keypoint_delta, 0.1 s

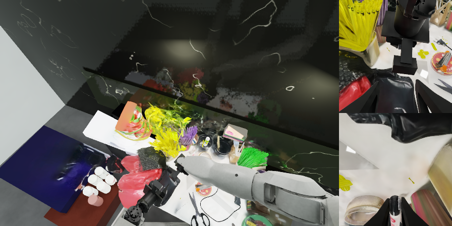R 90 982 309, 9 95 31, -72 -15 67, 14. L -27 883 183, 57 44 70, 77 1 -63, 43. Base. Camera 1066, 0 82 57, 100 0 0

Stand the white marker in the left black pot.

R515487498481498516505499499 L500500500503500497497500503 B500500500
